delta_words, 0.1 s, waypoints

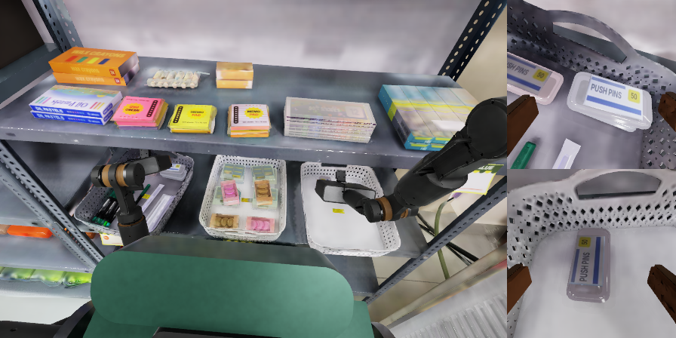R 282 616 526, 3 62 79, 100 5 -7, 71. L -300 599 582, 8 63 77, 96 -25 10, 71. Camera 697, 3 72 69, 100 -4 0

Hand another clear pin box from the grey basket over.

R tipaway 0 open 1 L left 37 down 26 away 28 tipnear 9 ccw 20 tipright 1 open 1
